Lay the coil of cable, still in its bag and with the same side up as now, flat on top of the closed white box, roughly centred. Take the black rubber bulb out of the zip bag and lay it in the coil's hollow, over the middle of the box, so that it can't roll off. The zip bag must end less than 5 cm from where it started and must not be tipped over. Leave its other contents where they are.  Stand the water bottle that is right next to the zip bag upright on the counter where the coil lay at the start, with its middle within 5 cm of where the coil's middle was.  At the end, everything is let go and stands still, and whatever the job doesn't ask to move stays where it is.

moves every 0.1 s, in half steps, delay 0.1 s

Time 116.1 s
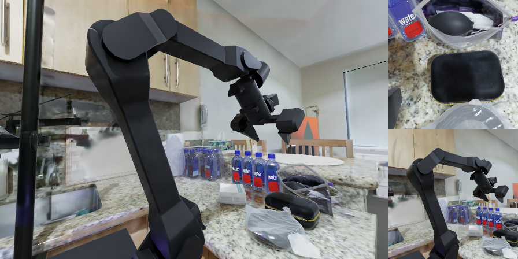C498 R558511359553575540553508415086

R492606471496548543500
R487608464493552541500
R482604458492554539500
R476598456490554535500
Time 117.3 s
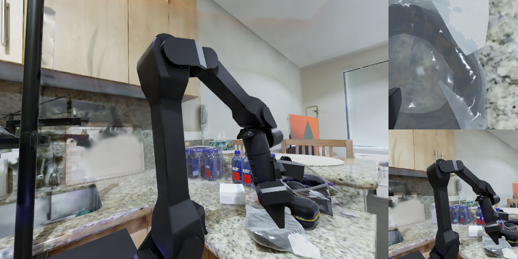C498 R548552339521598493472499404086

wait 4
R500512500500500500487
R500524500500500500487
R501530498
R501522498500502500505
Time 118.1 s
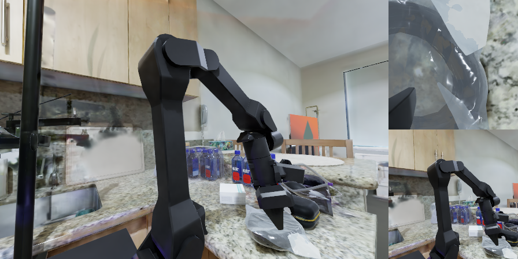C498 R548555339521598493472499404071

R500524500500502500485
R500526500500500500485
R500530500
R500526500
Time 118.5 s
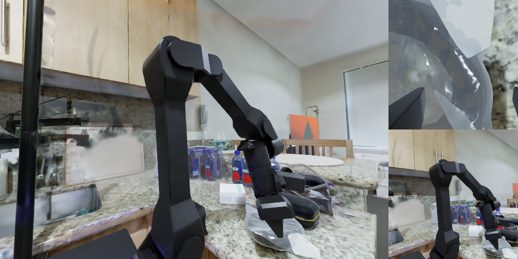C498 R548560339521598493471500404058

R500528500500500500489
R500528500500500500489
R502528501
R502518501
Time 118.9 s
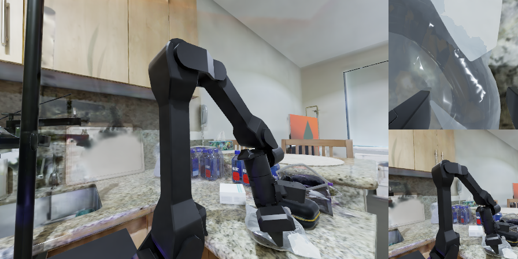C498 R548566339521597493471500404048

R500512500
R498506499500500500460
R500502500500500500460
R501500498500500500464
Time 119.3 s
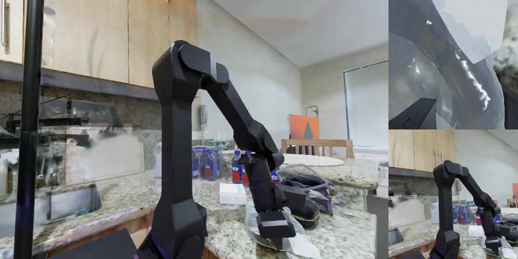C498 R548568339521598493471500404027

R500500500500500500482
R502500501500500500482
R500500500500500500482
R501488498
R500476500
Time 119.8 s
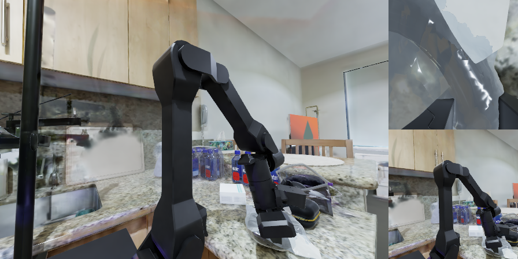C498 R548568339521598493471499404018

R500468500
R500468500
R500470500
R500470500
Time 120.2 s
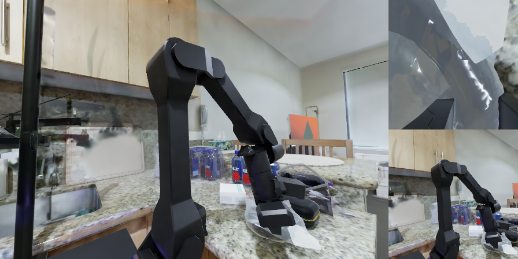C498 R548562339521598493471499404018

R502478501
R500480503
R498476506
R498468506
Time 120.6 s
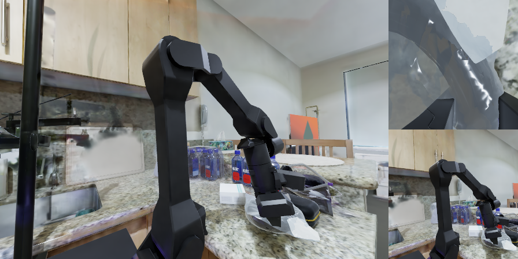C498 R548558339521598493471499404018

R498468506
R498468506
R498472506
R500484503
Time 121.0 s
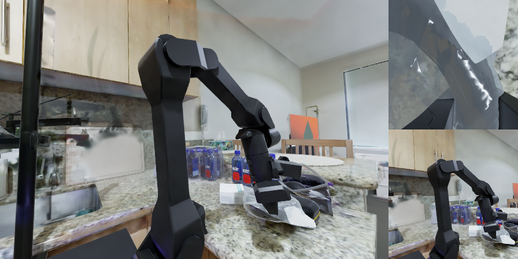C498 R547552341521598493472499404018

R502494501
hold
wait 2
R501496511
R502492542
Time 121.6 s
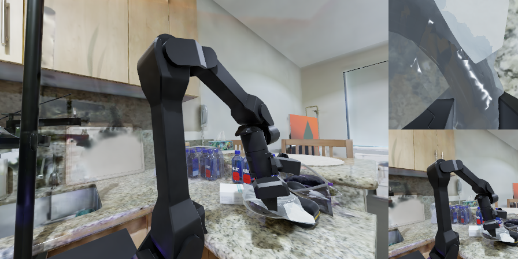C498 R548550341521598493471499404018

R501488585502500501490
R494488620
R478492646503500502490
R460498657
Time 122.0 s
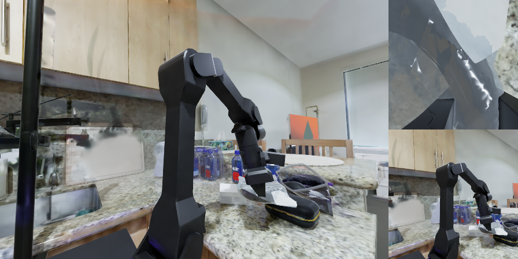C498 R547549360521598493471499404018

R443504652
R434510634
R438512604
R459510562
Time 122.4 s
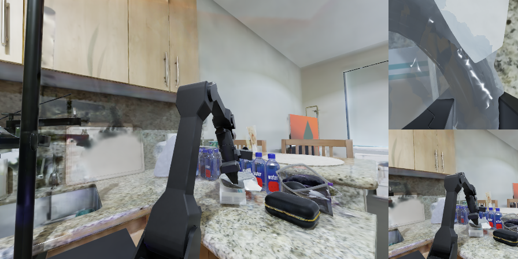C498 R536550388521597493471499404018

R483504525
R496502505
hold
hold
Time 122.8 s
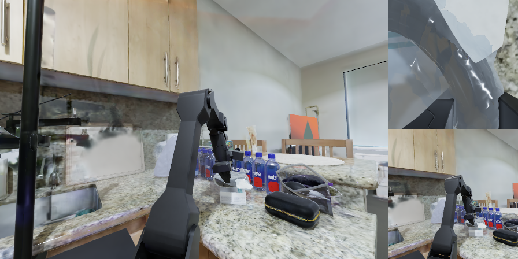C498 R533551393521597493471499404018

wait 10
R500512500
R500522500
R500518500
R500510500
R500504503
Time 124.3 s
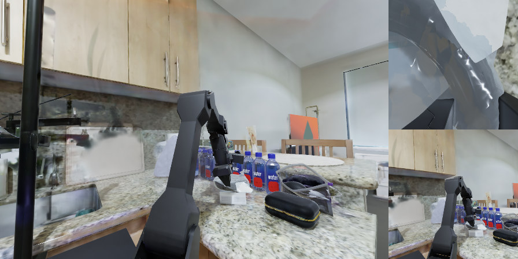C498 R533554393521597492471499404018

R502506501
R500510500
R500506500502500501522
R500502500502500501522
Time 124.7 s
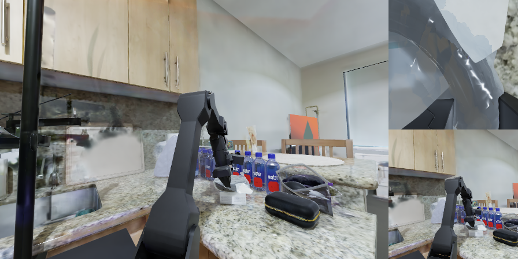C498 R533556393521597493471499404018

R500500500500500500521
hold
hold
hold
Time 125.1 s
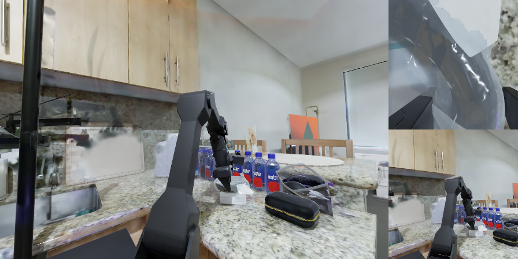C498 R533556393521597493471500404040

hold
R500488500
R500476500
R500468500
R500468497
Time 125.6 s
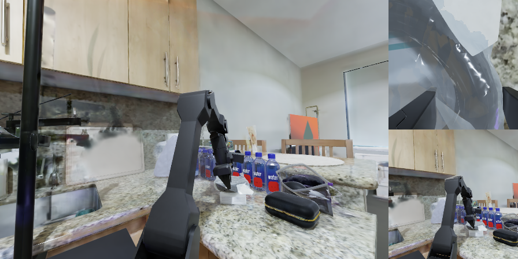C498 R533553393521597493471500404040

R498472499
R500470500501500498483
R498470499500500500483
R498472499500500500494
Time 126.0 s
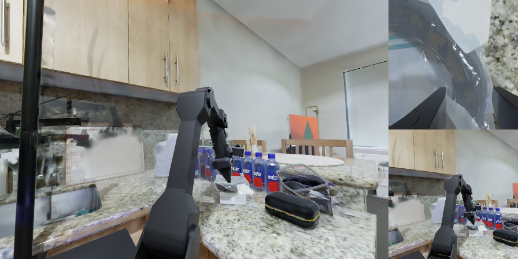C498 R533547393522597493471500404022

R498486499500500500506
hold
hold
hold
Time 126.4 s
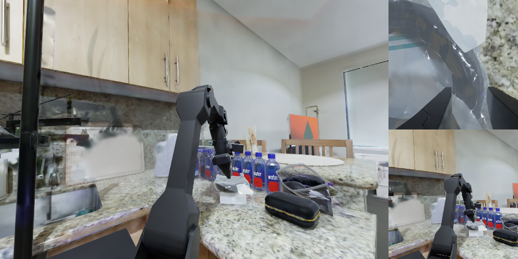C498 R533544393522597493471500404022

hold
R516500500504506501500
R560500502514524498500
R617498494528546497500
R667490482539564493500
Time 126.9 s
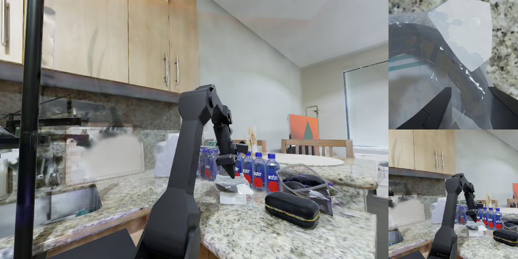C498 R540545393522598497461506408022

R699486459545572492500
R706480436544574489500
R690476421541568487500
R649478422533554488500
